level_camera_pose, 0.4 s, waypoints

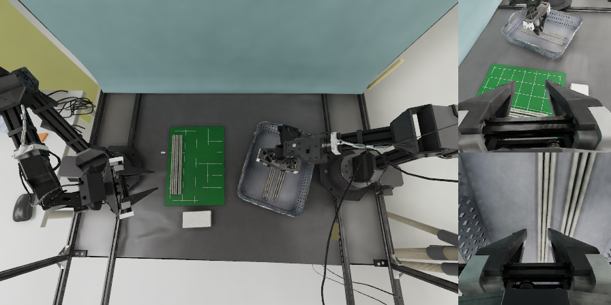R 174 766 164, -3 100 0, 95 2 -32, 29. L -214 539 72, 84 47 29, 26 12 -96, 39. Camera 809, 0 96 27, 100 0 0
R544691291497600500595502468029 L446635268584547529526512404039

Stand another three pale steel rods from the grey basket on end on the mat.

R547694291501600499595498468030 L446635268584547529526512404040
